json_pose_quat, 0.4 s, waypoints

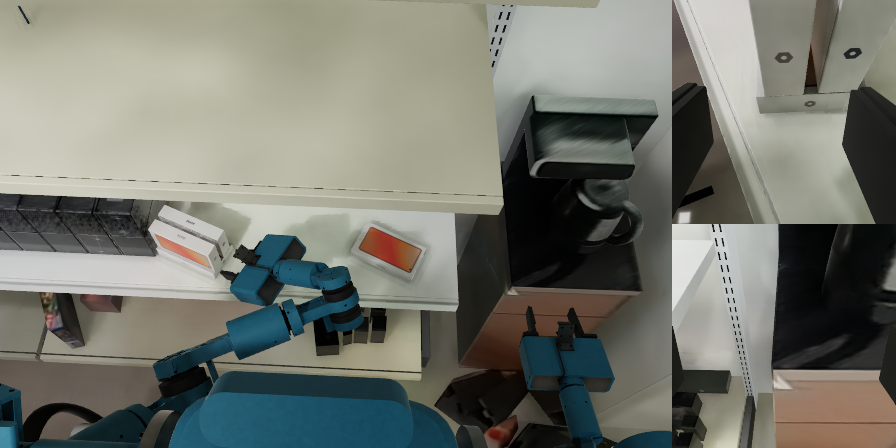R 379 -418 130, 93 1 -36, 1 -100 1, 72. L 469 209 100, 33 71 -62, 90 -44 -2, 48. Camera -48 -29 1257, 47 3 -88, 5 -100 0
{"right": {"position": [0.379, -0.418, 0.130], "rotation": [0.001, 0.826, 0.009, 0.564], "gripper": 0.072}, "left": {"position": [0.469, 0.209, 0.100], "rotation": [0.240, -0.766, -0.473, -0.364], "gripper": 0.048}}

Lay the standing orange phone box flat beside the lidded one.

{"right": {"position": [0.379, -0.418, 0.131], "rotation": [0.001, 0.825, 0.008, 0.565]}, "left": {"position": [0.475, 0.227, 0.104], "rotation": [0.237, -0.750, -0.508, -0.353]}}
